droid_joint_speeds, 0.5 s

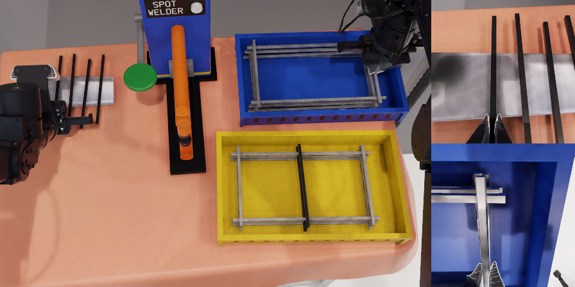R joints -4 147 137 -77 -1 -2, 498 -342 52, -1 -1 -100, -5 -100 1, 5. L joints -6 114 54 19 -3 -3, 478 253 21, 71 -4 -70, -5 -100 1, 5. Camera 1 -3 868, 41 -4 -91, -8 -100 1

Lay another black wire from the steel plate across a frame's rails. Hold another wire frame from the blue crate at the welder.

[0.02, -0.63, -0.78, 0.15, 0.00, 0.01, 1.00, -0.12, -0.49, -0.10, -0.41, -0.11, -0.09, 1.00]
